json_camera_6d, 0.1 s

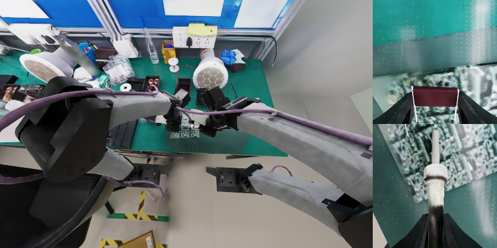R 80 18 508, -26 24 94, 37 -87 33, 14. L -59 15 579, 1 37 93, 18 -92 36, 43. Camera 563, -2 -35 -94
{"right": {"position": [0.080, 0.018, 0.508], "rotation": [-0.892, -0.429, -0.141, 0.368, -0.871, 0.325], "gripper": 0.014}, "left": {"position": [-0.059, 0.015, 0.579], "rotation": [-0.984, -0.160, 0.077, 0.177, -0.917, 0.357], "gripper": 0.043}}

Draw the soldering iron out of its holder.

{"right": {"position": [0.072, 0.011, 0.503], "rotation": [-0.885, -0.425, -0.189, 0.351, -0.878, 0.326], "gripper": 0.000}, "left": {"position": [-0.059, 0.015, 0.579], "rotation": [-0.984, -0.160, 0.079, 0.178, -0.917, 0.358], "gripper": 0.000}}
